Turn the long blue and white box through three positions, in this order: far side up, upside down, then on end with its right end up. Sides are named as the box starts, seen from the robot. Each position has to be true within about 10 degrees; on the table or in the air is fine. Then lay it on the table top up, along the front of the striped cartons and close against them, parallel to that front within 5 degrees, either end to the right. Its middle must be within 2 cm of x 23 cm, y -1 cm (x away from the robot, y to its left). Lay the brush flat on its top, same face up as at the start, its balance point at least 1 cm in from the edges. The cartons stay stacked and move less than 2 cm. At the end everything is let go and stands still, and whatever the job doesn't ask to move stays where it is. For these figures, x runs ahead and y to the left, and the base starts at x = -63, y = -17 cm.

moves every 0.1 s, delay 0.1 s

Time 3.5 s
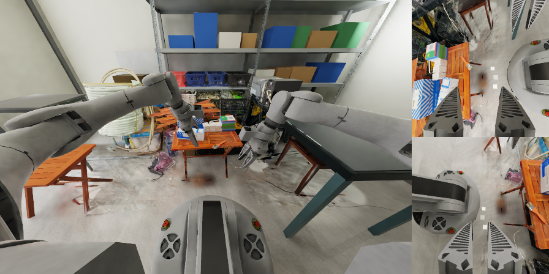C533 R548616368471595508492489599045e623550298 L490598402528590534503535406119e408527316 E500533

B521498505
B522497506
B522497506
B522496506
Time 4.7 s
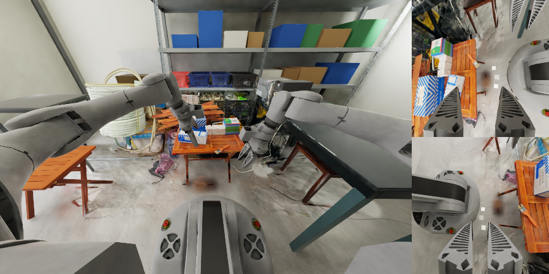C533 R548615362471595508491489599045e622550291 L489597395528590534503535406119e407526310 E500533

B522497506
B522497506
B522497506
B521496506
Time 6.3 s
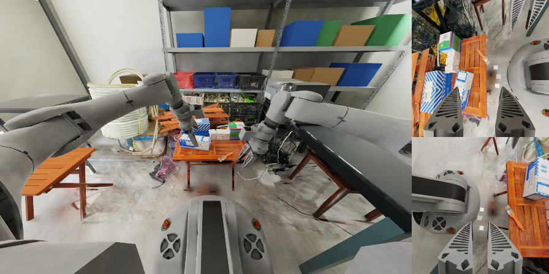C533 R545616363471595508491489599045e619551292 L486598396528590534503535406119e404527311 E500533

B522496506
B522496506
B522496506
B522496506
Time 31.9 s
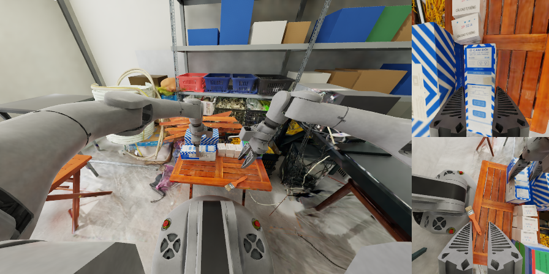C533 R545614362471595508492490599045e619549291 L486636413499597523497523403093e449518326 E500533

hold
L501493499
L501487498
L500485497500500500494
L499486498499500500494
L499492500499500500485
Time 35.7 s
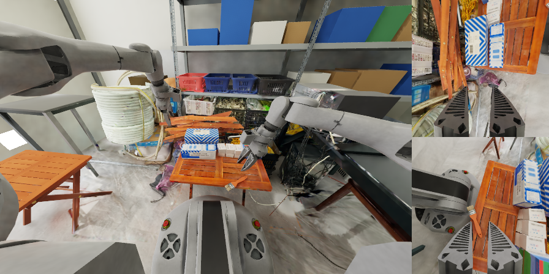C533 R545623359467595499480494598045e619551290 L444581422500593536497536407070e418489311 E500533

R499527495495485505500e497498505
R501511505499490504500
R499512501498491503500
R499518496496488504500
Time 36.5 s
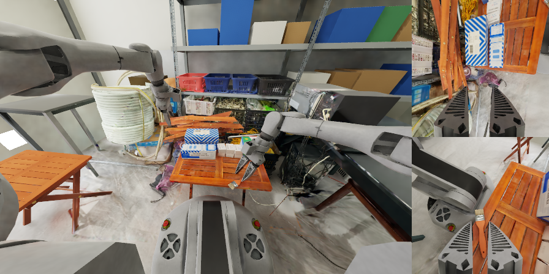C533 R545635358462591484457498590045e615551295 L444581422500593536497536407070e418489311 E500533

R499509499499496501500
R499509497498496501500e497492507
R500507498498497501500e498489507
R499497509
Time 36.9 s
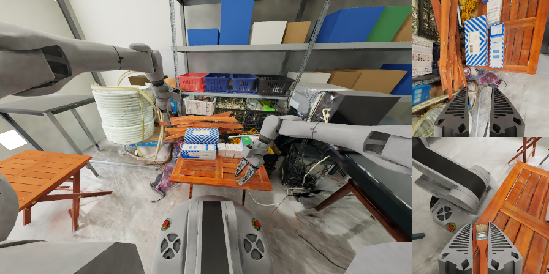C533 R545639357461590479452500588045e613551297 L444581422500593536497536407070e418489311 E500533

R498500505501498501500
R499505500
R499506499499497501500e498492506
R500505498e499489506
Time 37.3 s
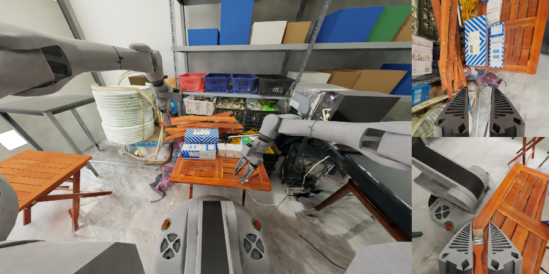C533 R545642356461589476449501586045e612549299 L444581422500593536497536407070e418489311 E500533

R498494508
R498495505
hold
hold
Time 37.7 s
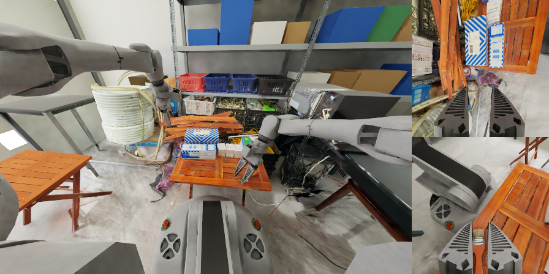C533 R545641358461589477449500586045e612547301 L444581422500593536497536407070e418489311 E500533

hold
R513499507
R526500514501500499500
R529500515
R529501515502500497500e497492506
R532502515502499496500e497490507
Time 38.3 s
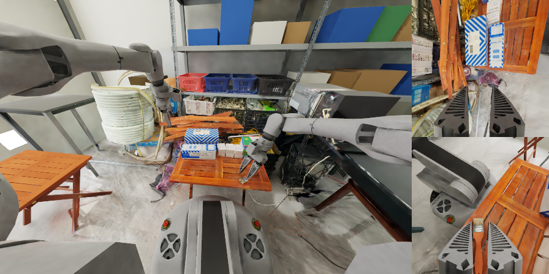C533 R556642362463590478449500586045e610547302 L444581422500593536497536407070e418489311 E500533

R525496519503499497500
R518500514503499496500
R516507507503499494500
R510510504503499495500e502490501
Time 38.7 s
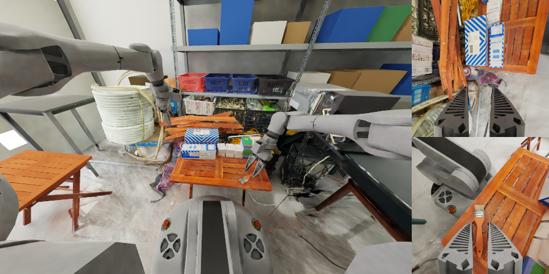C533 R565644368470593482448500585045e610544304 L444581422500593536497536407070e418489311 E500533

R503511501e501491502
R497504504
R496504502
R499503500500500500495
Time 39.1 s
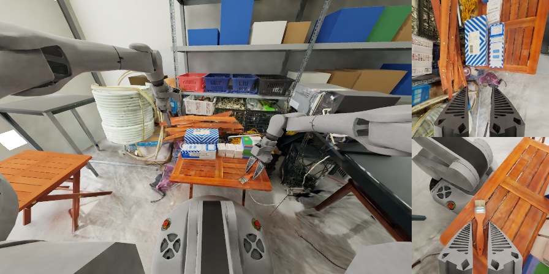C533 R565646369471594483448499585045e610543304 L444581422500593536497536407070e418489311 E500533

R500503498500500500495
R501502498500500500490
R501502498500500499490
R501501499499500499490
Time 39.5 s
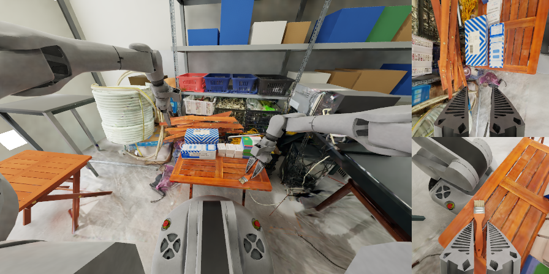C533 R565646368470594483448499585030e610543304 L444581422500593536497536407070e418489311 E500533

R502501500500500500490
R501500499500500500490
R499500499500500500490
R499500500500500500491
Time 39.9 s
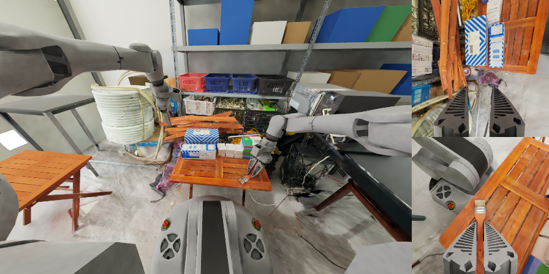C533 R565646368471594483448499585015e610543304 L444581422500593536497536407070e418489311 E500533

R500500501500500500493
R501500501500500500493
R500500500500500500495
R500500499500500500505
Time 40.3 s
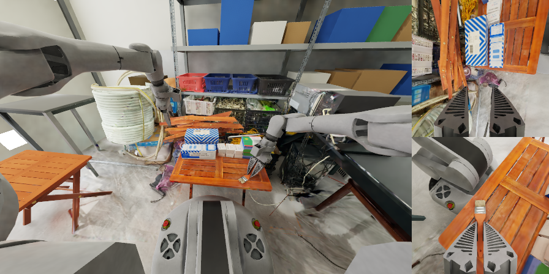C533 R565646368471594483448499585015e610542304 L444581422500593536497536407070e418489311 E500533

R500491499
R501482500
R501474501e506478501
R500471502e506475501
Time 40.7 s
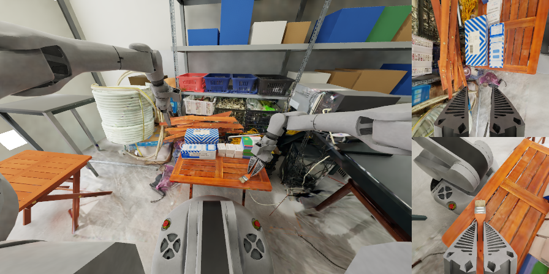C533 R566642366471594481448501585015e611540304 L444581422500593536497536407070e418489311 E500533

R499478507
R499490505
hold
hold
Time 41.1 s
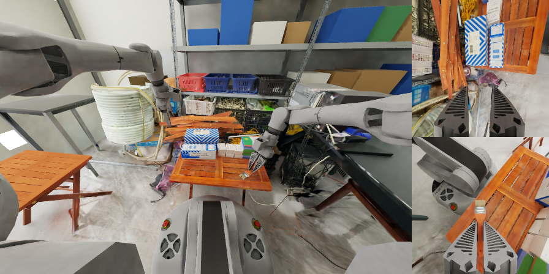C533 R565637368471594483448499585015e612535304 L444581422500593536497536407070e418489311 E500533

hold
R487497507501503501500
R475494515503506501500
R480495512503504501500
R479493514503504502500
R473491518503506502500
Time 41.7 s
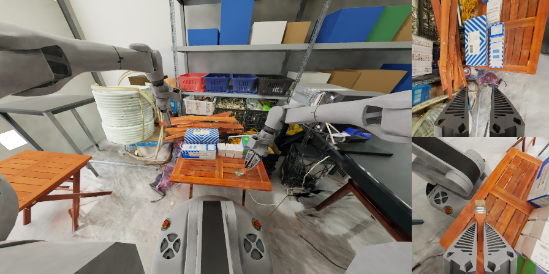C533 R558635373469594488454496589015e611533305 L444581422500593536497536407070e418489311 E500533

R469490520503507502500e491488510
R469489520503506502500e489487511
R469485522503506501500
R468486521502507501500
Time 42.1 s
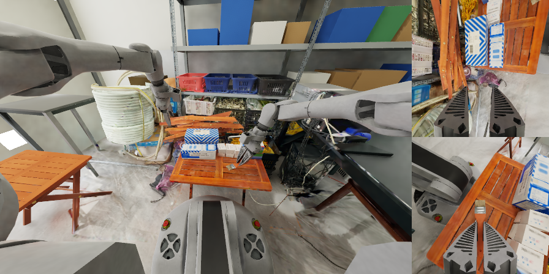C533 R546631381466594494463492592015e608530308 L444581422500593536497536407070e418489311 E500533

R480492513502504501500
R480492513502504501500
R474489517501506501500
R468486520501507501500
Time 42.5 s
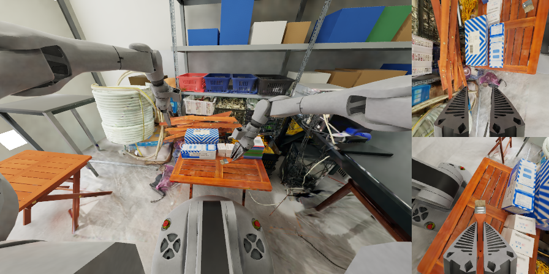C533 R535627388464593499471490595015e603529312 L444581422500593536497536407070e418489311 E500533

R481492513501504500500
R481493513501504500500
R474490517501507500500
R468488519502507500500
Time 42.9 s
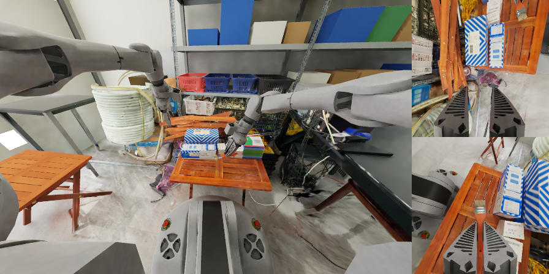C533 R528624393464593502478490597015e597528316 L444581422500593536497536407070e418489311 E500533

R480492512501504500500
R480493513501505500500
R473492516501507500500
R467490518501508500500
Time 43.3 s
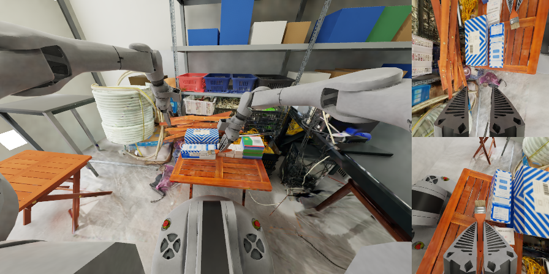C533 R518620399465593506486488598015e590527319 L444581422500593536497536407070e418489311 E500533

R479495511501505500500
R479497511501505500500
R473497515501507500500
R466496517501508500500
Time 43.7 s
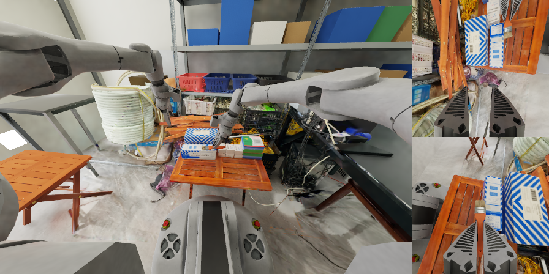C533 R507617405466593511497487599015e579527323 L444581422500593536497536407070e418489311 E500533

R478498509500505500500
R477501509500506500500
R471503514501509500500
R468503513501508500500
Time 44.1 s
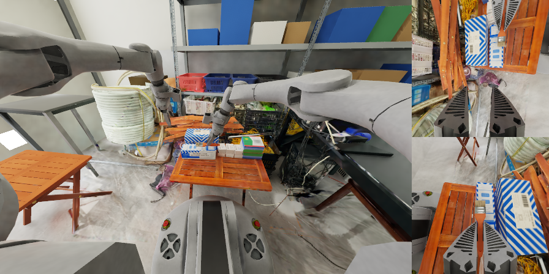C533 R499617410467593515506486599015e569530324 L444581422500593536497536407070e418489311 E500533

R475510509501506500500
R480517508501505500500
R489519504
R495517501
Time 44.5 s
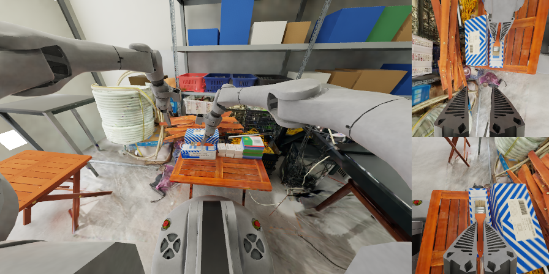C533 R492622413468593518513485598015e558534324 L444581422500593536497536407070e418489311 E500533

R499512502
R500510502e493510497
R500506502
R500505498
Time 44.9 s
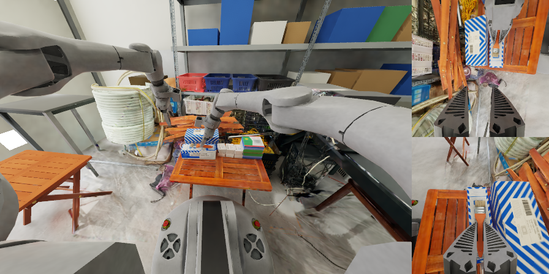C533 R492625414468593519513485598015e555537323 L444581422500593536497536407070e418489311 E500533

R500502499500499500515
R500501499500499500515
R500500499500499500510
R499500500
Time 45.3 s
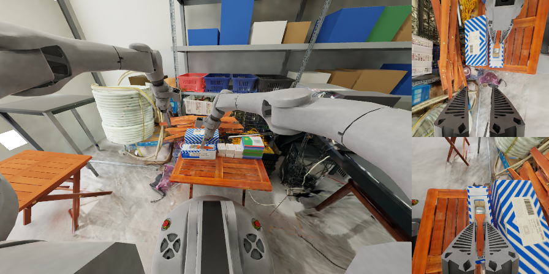C533 R492626414468593518512485598028e555538323 L444581422500593536497536407070e418489311 E500533

R499500500
hold
hold
R500490499
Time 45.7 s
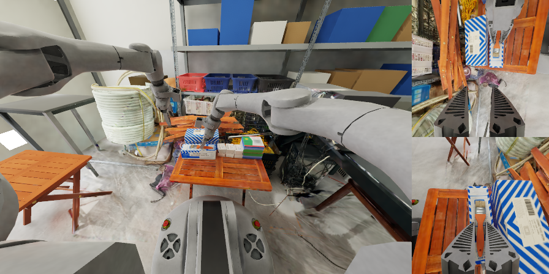C533 R492626414468593518512485598028e555537323 L444581422500593536497536407070e418489311 E500533

R501479499
R504466498
R505460495
R508454493
